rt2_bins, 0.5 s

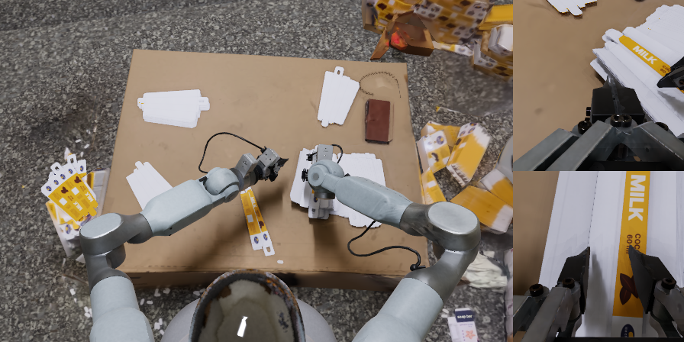R 563 -195 57, 36 -1 -93, -6 -100 -1, 32. L 598 -105 101, 51 -67 -54, -77 -64 7, 0. Camera 70 0 1389, 35 0 -94, 3 -100 1

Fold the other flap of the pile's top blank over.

0 139 107 126 145 128 113 201 138 97 114 123 113 104 255
